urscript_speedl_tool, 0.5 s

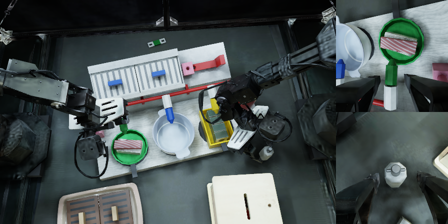R 254 762 230, 59 66 -47, -63 0 -78, 52. L -144 685 287, 36 93 7, -93 36 -9, 37. Camera 805, -2 91 42, 100 2 0

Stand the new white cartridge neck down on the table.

speedl(in_tool([0.000, 0.000, 0.001, 0.00, -0.01, -0.01]), a=5) # right
rq_move(255) # right
speedl(in_tool([0.044, -0.021, -0.103, 0.03, 0.00, -0.01]), a=5) # left
rq_move(5) # left
